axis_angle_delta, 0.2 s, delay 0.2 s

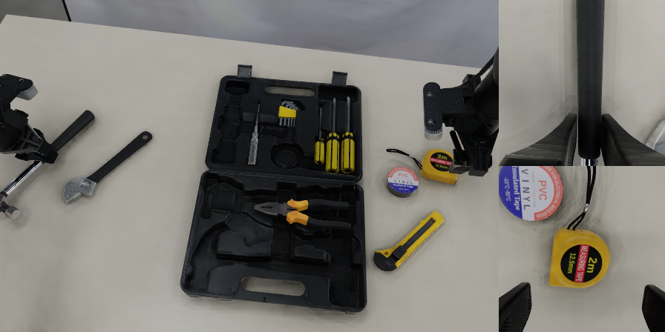R 482 -261 79, 14 1 -99, 99 3 14, 79. L 387 425 27, 19 -34 -92, -33 -90 27, 17. Camera -7 -2 715, 52 9 -85, 17 -99 0

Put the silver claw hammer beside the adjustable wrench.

right gripper: 8.0
left position: -0.2 0.0 -0.1; rotation: -0.16 0.99 -0.02 1.1; gripper: 0.0
